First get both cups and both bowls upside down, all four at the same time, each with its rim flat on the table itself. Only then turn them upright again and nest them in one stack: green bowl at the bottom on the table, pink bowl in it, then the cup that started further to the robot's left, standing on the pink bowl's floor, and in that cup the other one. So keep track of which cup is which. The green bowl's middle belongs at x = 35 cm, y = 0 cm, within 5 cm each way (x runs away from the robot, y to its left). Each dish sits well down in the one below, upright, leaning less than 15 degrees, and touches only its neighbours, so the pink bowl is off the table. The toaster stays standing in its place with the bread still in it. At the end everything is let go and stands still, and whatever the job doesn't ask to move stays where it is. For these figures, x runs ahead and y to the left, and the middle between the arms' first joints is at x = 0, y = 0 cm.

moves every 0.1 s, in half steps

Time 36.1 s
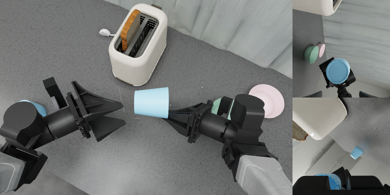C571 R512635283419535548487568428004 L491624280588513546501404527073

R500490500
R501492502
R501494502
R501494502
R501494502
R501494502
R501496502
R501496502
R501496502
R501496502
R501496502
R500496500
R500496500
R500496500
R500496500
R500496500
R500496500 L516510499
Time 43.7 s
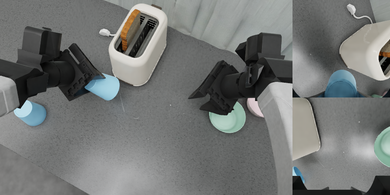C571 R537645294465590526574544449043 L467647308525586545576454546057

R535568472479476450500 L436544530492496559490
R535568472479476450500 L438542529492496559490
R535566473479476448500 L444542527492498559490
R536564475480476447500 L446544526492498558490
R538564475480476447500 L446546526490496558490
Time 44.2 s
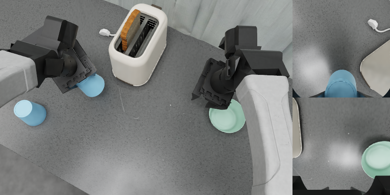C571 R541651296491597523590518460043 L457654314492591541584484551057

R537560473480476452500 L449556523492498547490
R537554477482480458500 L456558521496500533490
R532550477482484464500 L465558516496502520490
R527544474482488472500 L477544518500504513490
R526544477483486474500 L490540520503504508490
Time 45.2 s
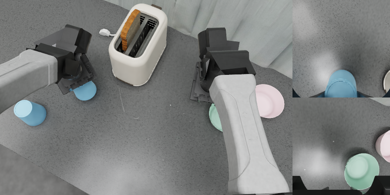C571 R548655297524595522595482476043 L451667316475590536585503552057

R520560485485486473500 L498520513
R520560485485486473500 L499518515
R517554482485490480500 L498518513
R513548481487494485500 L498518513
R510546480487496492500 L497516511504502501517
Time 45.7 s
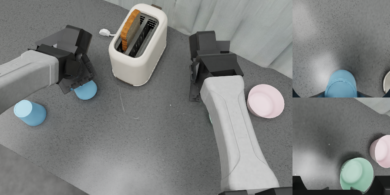C571 R550658298533591523594471481043 L451668317475589538586502551057

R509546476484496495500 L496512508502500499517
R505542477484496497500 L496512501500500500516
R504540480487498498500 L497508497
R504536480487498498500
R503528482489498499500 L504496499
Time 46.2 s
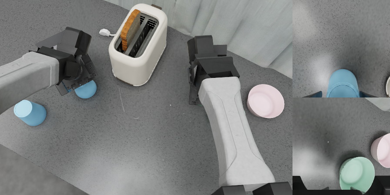C571 R550662296534592520593469483043 L450670318475589538586502551074

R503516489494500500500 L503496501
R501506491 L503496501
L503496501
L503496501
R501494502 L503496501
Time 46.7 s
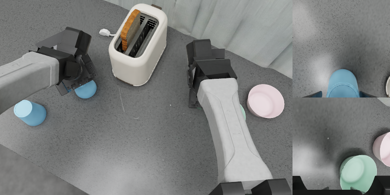C571 R551664295535592517593468485043 L450670318475589538586502551074

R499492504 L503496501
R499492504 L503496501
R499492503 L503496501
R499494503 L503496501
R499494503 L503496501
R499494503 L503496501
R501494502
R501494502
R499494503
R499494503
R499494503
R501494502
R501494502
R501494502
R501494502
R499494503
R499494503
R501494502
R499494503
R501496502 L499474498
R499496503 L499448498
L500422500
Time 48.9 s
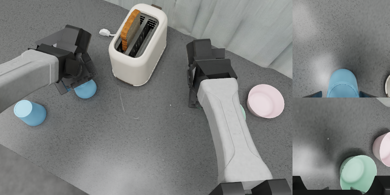C571 R551664295535592518593468484043 L450668318475589537586503551074

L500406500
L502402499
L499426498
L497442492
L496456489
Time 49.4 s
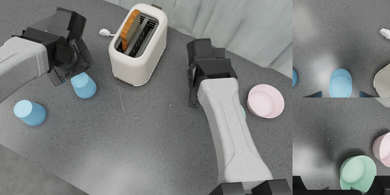C571 R551664295535592518593468484043 L451655319475589539586502551074

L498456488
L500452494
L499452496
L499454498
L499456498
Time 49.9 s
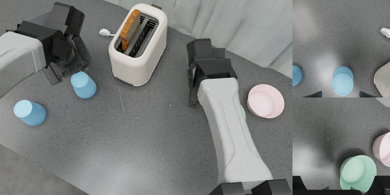C571 R551664295535592518593468484043 L450651318475589537586503551074

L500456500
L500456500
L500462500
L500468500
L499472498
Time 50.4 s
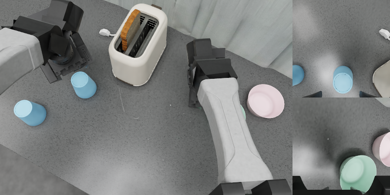C571 R551664295535592518593468484043 L450649318474590536586504551074

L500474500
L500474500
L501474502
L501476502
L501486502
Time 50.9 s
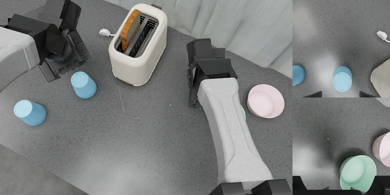C571 R551664295535592518593468484043 L450645318475589539586502551074

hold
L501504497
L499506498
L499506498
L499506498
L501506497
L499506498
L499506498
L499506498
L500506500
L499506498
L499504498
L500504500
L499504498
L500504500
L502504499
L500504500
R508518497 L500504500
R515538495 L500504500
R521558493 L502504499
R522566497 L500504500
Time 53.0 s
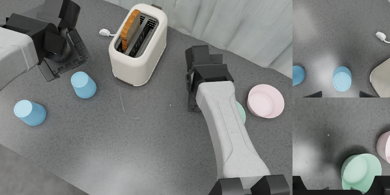C571 R551670292535593515593467485043 L450645318475589539586501551074

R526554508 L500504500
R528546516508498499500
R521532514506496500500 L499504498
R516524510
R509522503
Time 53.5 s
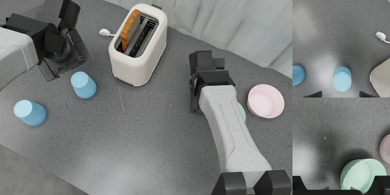C571 R553674294535592518593468484043 L450645318475589539586501551074

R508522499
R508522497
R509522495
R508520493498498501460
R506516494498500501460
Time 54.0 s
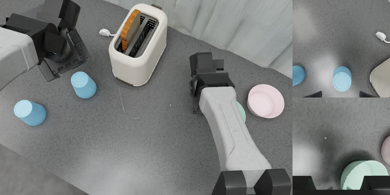C571 R554676293534592518594468485017 L450645318475589539586501551074

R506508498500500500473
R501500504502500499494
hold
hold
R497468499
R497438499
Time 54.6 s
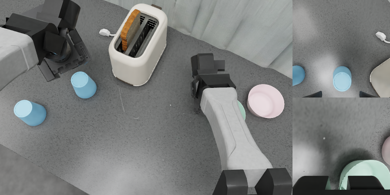C571 R555677294534592518594468485003 L450645318475589539586501551074

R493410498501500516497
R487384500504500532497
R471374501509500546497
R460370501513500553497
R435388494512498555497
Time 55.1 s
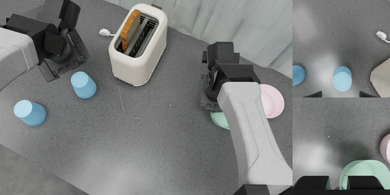C571 R552663294515597520598488484003 L450645318475589539586502551074

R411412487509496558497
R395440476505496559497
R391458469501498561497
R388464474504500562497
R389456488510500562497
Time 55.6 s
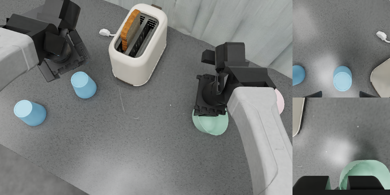C571 R537657288481596521596522485003 L450645318475589539586502551074

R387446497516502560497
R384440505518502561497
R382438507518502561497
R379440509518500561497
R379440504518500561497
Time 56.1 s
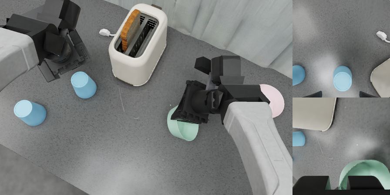C571 R520654285450583526582554485003 L450645318475589538586502551074

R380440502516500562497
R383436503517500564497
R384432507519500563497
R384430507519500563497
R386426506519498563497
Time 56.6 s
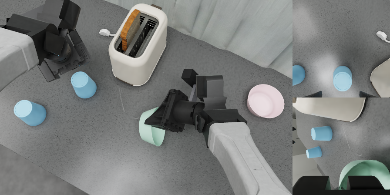C571 R501653282426560530558580486003 L450645318475589538586502551074

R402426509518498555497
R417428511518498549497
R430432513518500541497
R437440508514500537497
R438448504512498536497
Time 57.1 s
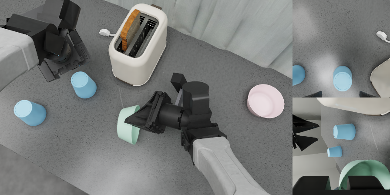C571 R489648282414537535537593492003 L450645318475589538586502551074

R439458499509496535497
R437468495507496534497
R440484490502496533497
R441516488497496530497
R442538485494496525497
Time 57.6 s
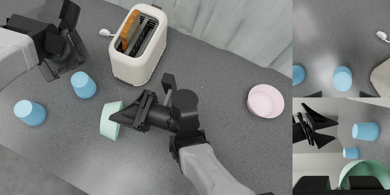C571 R479643282408518536519598499003 L450645318475589538586502551074

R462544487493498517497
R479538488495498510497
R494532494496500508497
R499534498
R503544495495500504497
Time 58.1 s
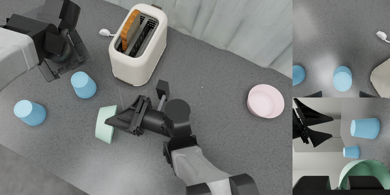C571 R476649281407513535514599500003 L450645318475589538586502551074

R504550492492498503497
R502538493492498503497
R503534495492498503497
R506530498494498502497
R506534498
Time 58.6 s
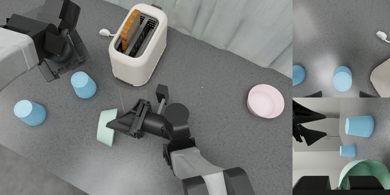C571 R476653280407513534514599499003 L450645318475589538586502551074

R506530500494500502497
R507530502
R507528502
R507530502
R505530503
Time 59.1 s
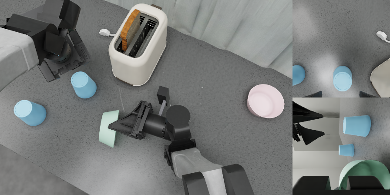C571 R477655279407512534513599500003 L450645318475589538586502551074

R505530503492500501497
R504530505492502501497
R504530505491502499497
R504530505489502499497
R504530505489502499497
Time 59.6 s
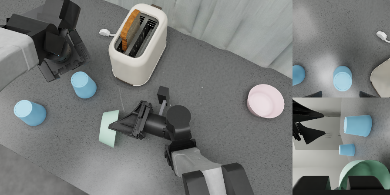C571 R478655280406511533512599501003 L450645318475589538586502551074

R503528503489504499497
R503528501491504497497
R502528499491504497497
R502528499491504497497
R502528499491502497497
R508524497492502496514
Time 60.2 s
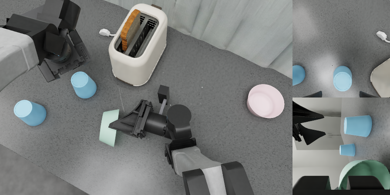C571 R478655280406510533511599501004 L450645318475589538586502551074

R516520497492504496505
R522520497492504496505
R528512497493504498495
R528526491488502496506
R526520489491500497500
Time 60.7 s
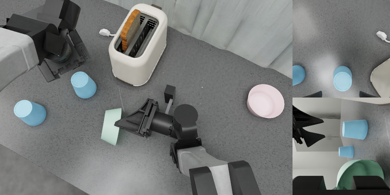C571 R482656282407510535511599501011 L450645318475589538586502551074

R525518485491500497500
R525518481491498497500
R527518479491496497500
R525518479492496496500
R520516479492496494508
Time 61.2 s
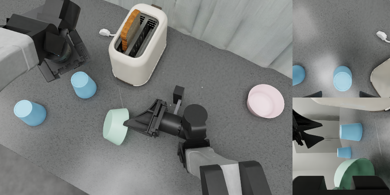C571 R488658282408512536512599499012 L450645318475589538586502551074

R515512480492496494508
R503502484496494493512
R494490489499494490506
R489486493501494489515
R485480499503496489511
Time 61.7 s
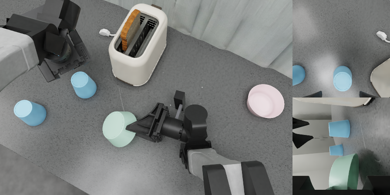C571 R490665279408520534518598492034 L450645318475589538586502551074

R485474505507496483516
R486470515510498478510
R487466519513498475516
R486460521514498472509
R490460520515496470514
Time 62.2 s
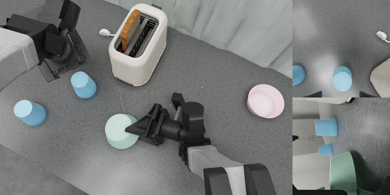C571 R491670278411533532531594487060 L450645318475589538586502551074

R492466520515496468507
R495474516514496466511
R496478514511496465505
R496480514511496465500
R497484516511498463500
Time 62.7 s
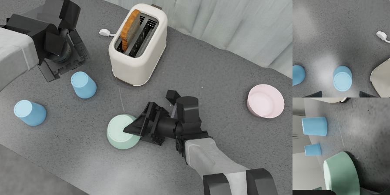C571 R491674278418549529547587489071 L450645318475589538586502551074

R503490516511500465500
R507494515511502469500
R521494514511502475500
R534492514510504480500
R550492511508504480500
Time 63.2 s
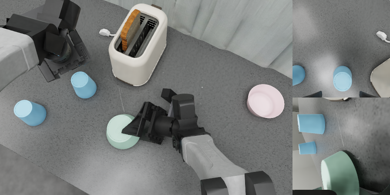C571 R490674277420554527554584492071 L450645318475589538586502551074

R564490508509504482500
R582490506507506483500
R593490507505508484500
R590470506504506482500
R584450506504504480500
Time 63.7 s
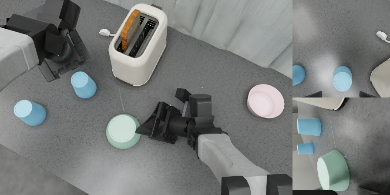C571 R502674278422556529556582492070 L450645318475589538586502551074

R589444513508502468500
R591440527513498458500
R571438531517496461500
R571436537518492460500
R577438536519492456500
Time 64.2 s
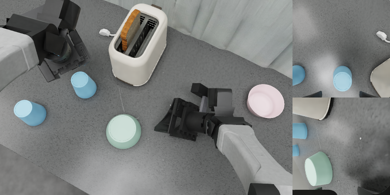C571 R517673280435570528572569493070 L450645318475589538586502551074

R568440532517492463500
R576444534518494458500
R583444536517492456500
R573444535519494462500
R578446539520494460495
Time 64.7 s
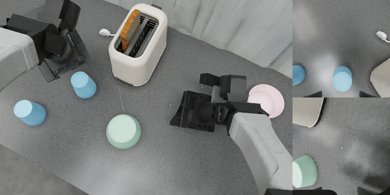C571 R531671284450582529585552499070 L450645318475589538586502551074

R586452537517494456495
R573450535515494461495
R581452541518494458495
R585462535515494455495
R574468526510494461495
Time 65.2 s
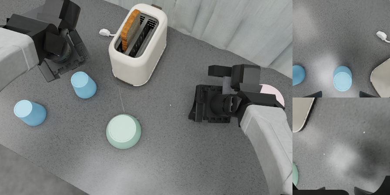C571 R544668290468589533595532505057 L450645318475589538586502551074

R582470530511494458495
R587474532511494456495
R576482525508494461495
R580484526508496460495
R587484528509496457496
